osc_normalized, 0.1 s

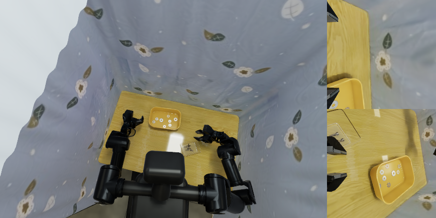R 346 -229 129, 16 69 -71, 95 -30 -8, 35. L 458 219 161, 80 -15 -58, -18 -98 1, 107. Camera 64 6 1420, 34 1 -94, 8 -100 2

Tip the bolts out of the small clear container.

[-0.030, 0.024, -0.021, -0.008, 0.022, 0.110, 0.35, 0.000, 0.000, 0.000, 0.000, 0.000, 0.000, -1.00]
